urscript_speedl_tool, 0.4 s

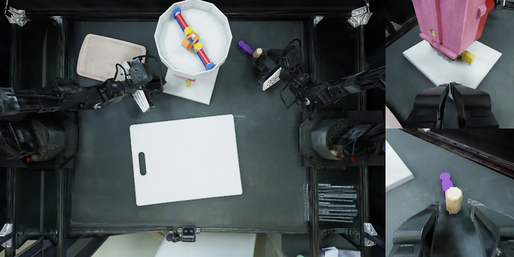R 227 667 267, -59 38 72, 78 1 63, 37. L -94 653 175, 73 58 37, 45 -1 -89, 0. Camera 701, 1 100 3, 100 -1 0

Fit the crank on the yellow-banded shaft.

speedl(in_tool([0.090, -0.003, -0.046, 0.00, -0.04, -0.01]), a=5) # right
rq_move(97) # right
speedl(in_tool([0.000, 0.000, 0.000, 0.00, 0.00, 0.00]), a=5) # left
rq_move(255) # left
